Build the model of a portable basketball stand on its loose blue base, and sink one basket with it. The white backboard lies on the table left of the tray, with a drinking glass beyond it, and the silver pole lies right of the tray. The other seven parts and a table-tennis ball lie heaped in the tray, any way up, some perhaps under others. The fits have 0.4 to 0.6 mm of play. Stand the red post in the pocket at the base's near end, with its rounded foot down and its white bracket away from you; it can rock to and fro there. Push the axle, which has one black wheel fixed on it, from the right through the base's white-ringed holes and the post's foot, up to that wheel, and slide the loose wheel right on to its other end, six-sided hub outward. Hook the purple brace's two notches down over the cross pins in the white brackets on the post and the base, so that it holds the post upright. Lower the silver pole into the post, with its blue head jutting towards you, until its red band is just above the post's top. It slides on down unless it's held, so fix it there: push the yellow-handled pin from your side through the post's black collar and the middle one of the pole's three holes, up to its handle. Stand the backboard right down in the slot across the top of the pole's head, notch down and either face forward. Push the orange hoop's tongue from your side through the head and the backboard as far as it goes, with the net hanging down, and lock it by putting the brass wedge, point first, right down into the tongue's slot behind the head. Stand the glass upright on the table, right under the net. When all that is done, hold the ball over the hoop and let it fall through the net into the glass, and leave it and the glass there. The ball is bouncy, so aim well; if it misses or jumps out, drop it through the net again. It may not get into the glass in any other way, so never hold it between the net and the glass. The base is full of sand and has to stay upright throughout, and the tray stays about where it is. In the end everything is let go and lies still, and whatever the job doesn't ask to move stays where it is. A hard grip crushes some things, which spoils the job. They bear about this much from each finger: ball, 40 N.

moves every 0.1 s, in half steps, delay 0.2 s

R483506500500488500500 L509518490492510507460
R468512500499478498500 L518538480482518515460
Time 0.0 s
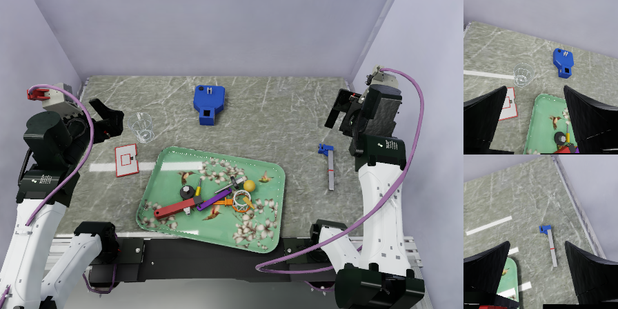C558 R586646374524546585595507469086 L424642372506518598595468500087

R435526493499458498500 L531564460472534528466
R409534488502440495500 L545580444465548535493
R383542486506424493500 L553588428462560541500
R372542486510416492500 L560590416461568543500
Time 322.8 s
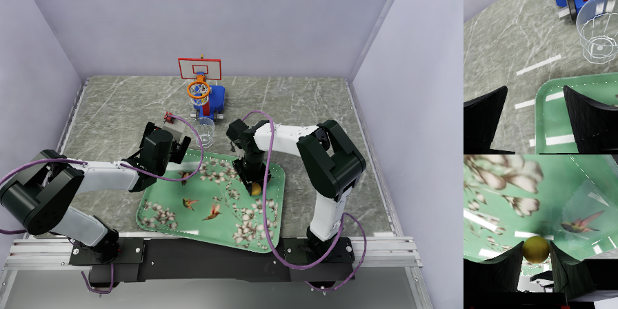C558 R526713351498600494590504543038 L452694388504539592591537481085

R490428513509500507500
R493446509509500505500
R496462506506500504500
R498470505506500504500
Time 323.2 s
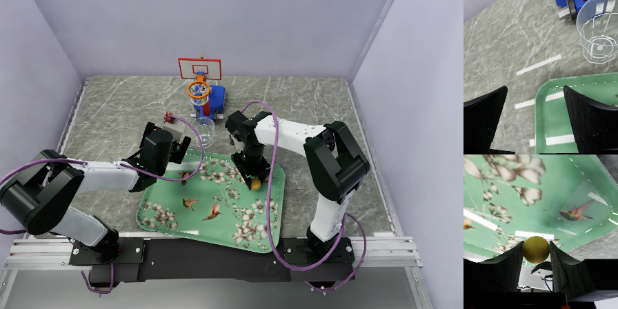C558 R524706353496600496590505543038 L452695388504539592591537481085

R496472506506500504500
R495472509507500506500
R493472509507500506500
R493474509507500506500
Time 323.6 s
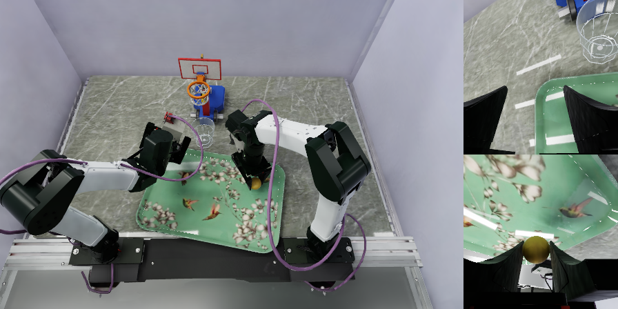C558 R525705352497600496590505543038 L452695388504539592591537481085

R495482509504500505500
R497494503
hold
R501504497
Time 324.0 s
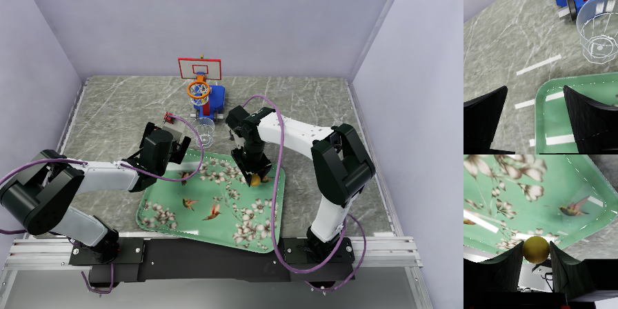C558 R524701354494600499590506543038 L452695388504539592591537481085

R500504500
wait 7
R490496513508498503500
R482490524514496509500
R464466546529494519500
R451442562541490527500
R438406578549488532500
R430378584553486535500
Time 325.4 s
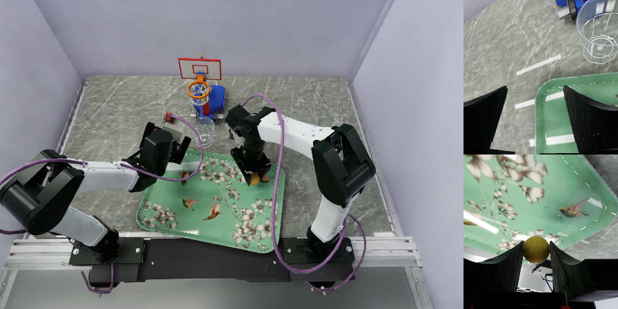C558 R522701355492600502590506544038 L452695388504539592591537481085

R428360584552486533500
R434356578548486529500
R442352570544488524500
R448346564540490521500
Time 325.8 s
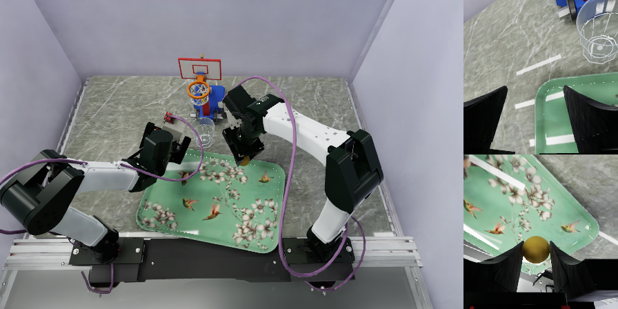C558 R511683368474594524586511550038 L452695388504539592591537481085

R454344557537490518500
R458352551534490515500
R457360554536492516500
R455362554539492517500
